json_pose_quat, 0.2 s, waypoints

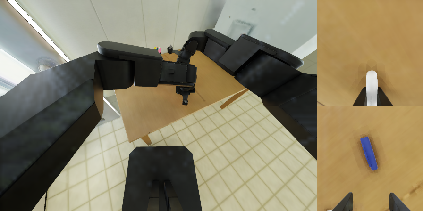R 706 -104 92, 7 25 -97, 96 -27 0, 35. L 569 -142 15, 23 -19 -95, 16 97 -16, 9. Base. Camera 220 25 470, 50 -1 -87, -1 -100 0
{"right": {"position": [0.706, -0.104, 0.092], "rotation": [0.077, -0.792, -0.597, -0.103], "gripper": 0.035}, "left": {"position": [0.569, -0.142, 0.015], "rotation": [0.124, 0.067, 0.986, -0.089], "gripper": 0.009}, "base": [0.000, 0.000, 0.000]}

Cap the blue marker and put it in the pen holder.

{"right": {"rotation": [0.078, -0.792, -0.597, -0.104]}, "left": {"position": [0.567, -0.143, 0.014], "rotation": [0.122, 0.067, 0.986, -0.091], "gripper": 0.002}}
